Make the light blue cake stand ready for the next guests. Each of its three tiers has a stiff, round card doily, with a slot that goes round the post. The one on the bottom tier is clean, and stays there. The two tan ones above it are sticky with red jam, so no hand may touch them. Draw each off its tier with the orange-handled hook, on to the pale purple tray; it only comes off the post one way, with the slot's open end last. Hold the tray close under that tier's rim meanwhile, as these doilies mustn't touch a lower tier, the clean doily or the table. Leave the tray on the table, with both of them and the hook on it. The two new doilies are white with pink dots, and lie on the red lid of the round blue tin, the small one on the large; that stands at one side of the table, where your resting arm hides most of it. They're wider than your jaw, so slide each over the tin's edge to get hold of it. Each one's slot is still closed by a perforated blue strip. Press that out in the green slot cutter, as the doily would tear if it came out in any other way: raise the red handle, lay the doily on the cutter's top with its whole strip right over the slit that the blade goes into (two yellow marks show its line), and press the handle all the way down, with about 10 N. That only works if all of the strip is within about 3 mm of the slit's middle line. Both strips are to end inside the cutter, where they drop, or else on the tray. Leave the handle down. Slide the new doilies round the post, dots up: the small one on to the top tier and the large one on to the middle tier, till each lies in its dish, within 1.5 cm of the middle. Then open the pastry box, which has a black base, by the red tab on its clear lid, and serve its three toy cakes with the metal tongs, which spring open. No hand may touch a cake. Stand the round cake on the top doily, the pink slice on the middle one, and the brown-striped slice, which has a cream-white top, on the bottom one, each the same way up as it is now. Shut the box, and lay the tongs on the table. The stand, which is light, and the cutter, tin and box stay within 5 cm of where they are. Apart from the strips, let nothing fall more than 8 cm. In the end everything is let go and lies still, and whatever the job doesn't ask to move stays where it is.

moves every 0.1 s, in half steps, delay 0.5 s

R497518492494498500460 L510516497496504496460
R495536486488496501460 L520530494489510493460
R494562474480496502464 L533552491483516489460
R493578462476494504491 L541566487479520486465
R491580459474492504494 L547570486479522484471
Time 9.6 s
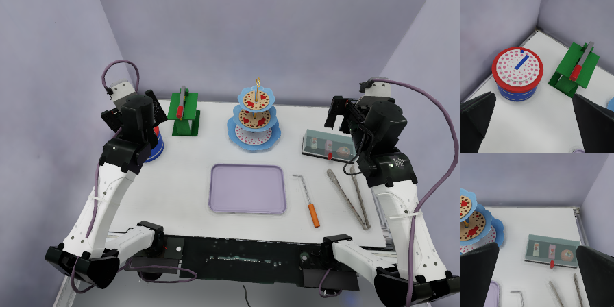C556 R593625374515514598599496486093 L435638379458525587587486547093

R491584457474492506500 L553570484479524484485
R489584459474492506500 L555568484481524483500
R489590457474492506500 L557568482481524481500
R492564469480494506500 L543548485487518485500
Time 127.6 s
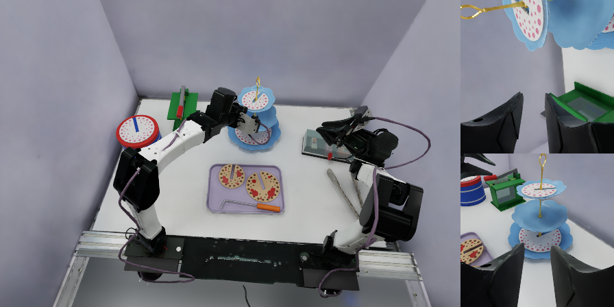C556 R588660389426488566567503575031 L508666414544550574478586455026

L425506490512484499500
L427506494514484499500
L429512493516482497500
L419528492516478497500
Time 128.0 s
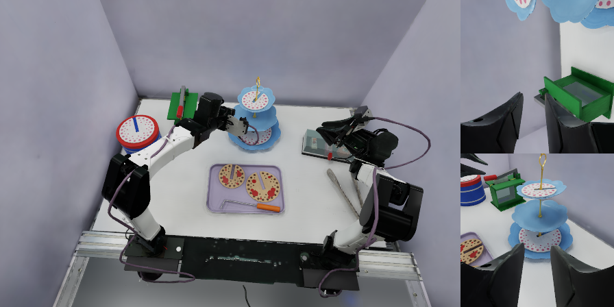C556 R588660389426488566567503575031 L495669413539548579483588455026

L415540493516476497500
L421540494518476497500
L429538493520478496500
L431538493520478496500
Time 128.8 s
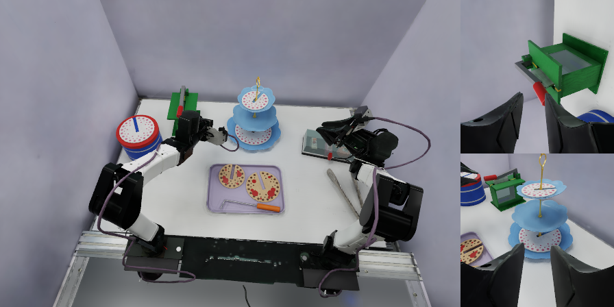C556 R588660389426488566567503575031 L474681412525542587490591459026

L462548503502484502500
L462556503498484502500
L462562499494486504500
L465552495496486502500
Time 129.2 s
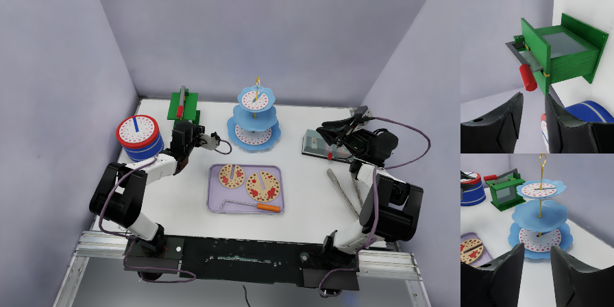C556 R588660389426488566567503575031 L464689412516536592495593464026

L473538492498490502500
L480532496498490502500
L482526499498490502500
L482526503496490502500
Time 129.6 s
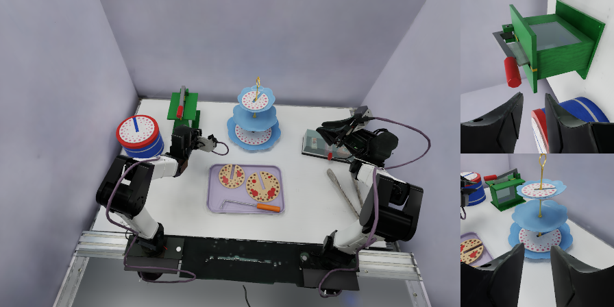C556 R588660389426488566567503575031 L459696414510536593496593464026

L484524505496490500500
L485516511498490500500
L487508515500492500500
L489502515502492498500
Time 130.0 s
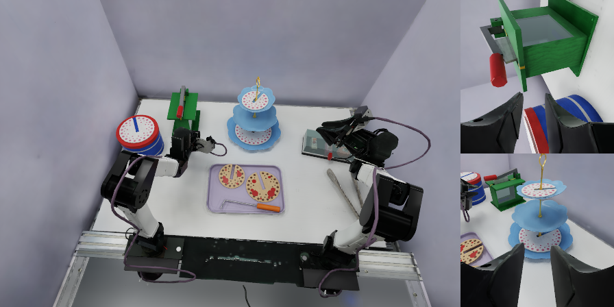C556 R588660389426488566567503575031 L458700414507537593496593464026

L489498509504492498500
L490496505504494498500
L492496503504494498500
L492496501502494498500
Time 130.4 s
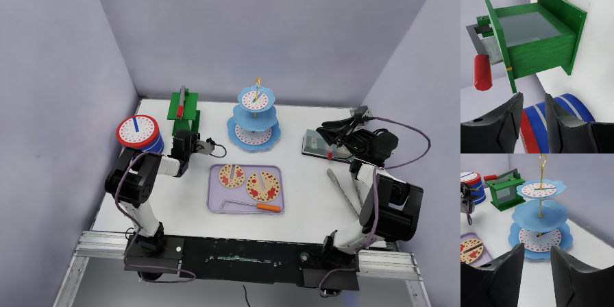C556 R588660389426488566567503575031 L457705415505540592495592460026

L492496501502494498500
L492496501502494498500
L494498500
L496498500
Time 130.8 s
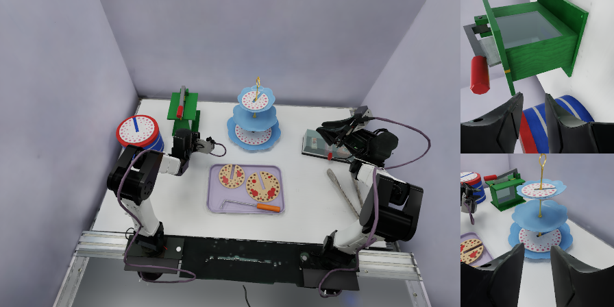C556 R588660389426488566567503575031 L456705416504539592496592461026

hold
hold
hold
hold
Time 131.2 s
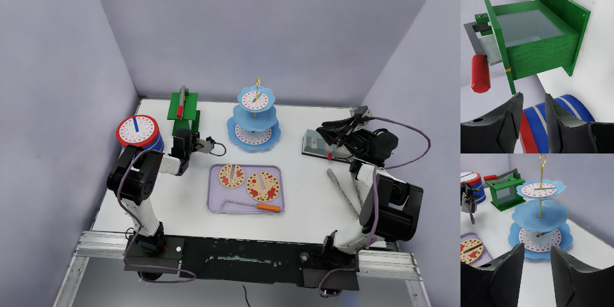C556 R588660389426488566567503575031 L456705416503539592496592461026

L503502508498502502500
L503502514
L502500532496502502500
L501502544492502503500
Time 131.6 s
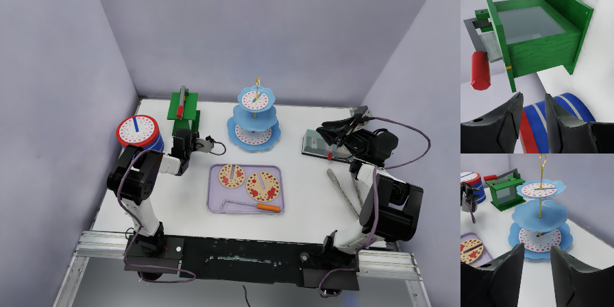C556 R588660389426488566567503575031 L455704416502538592498592462026

L500498546490502505500
L499498540486502505500
L502488520484504505500
L503478508484506505500
L504466502484506505500
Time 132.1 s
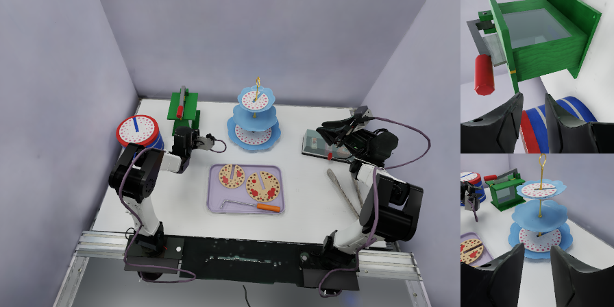C556 R588660389426488566567503575031 L455703421501537593499593463026

L504442504490506505500
L505420508496506502500
L505398514504506502500
L506384524508506499500
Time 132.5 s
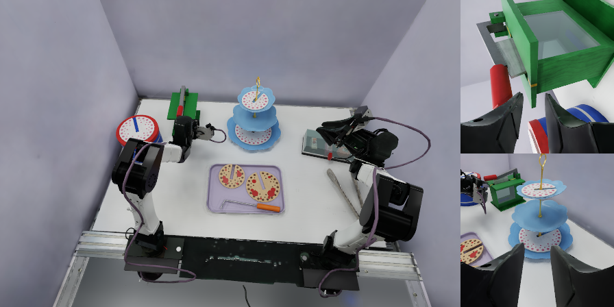C556 R588660389426488566567503575031 L455699428499538593499593462026

L506380530510506499500
L505382534512508499500
L505388534512508499500
L505398534510508499500
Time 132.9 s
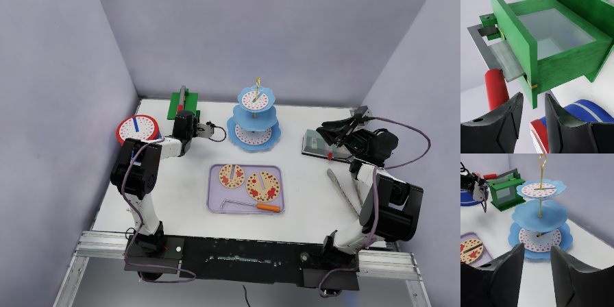C556 R588660389426488566567503575031 L455698429498546589497589454026

L505408534510506501500
L506438524506506502500
L507468511502506504500
L506492504498506504500
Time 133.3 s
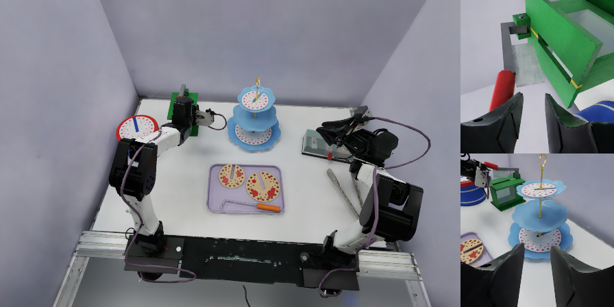C556 R588660389426488566567503575031 L455683435499542591499591458026

L506496500498506504500
L506496500498506504500
L506496500498506504500
L506496500498506504500
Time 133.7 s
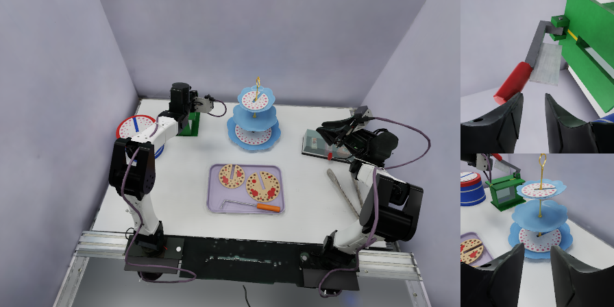C556 R588660389426488566567503575031 L455672440499538593500593462026

L504496500
L504496500
hold
hold
hold
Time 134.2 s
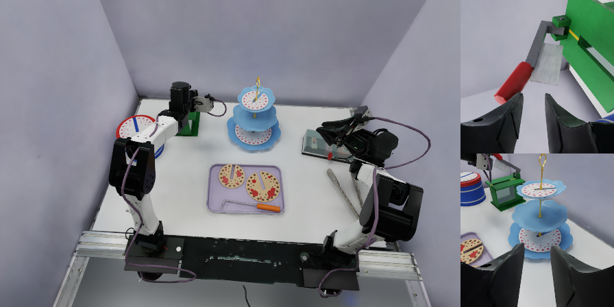C556 R588660389426488566567503575031 L455672440500538592498592462026

hold
hold
hold
hold
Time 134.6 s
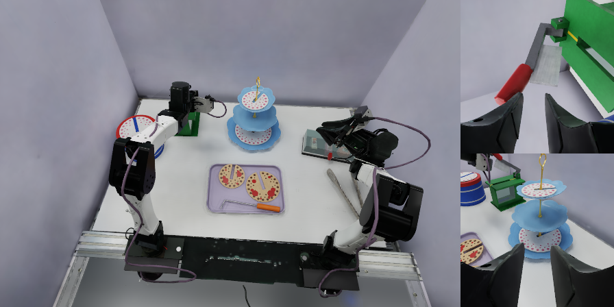C556 R588660389426488566567503575031 L456672440501539592497592461026

hold
L499496482
L499498464
L488506449495494490500
L477516438488488481500
L461524441484478469500
L451544444475474462500
L438558445469470458500
L432558445466468454500
L436548445466468454500
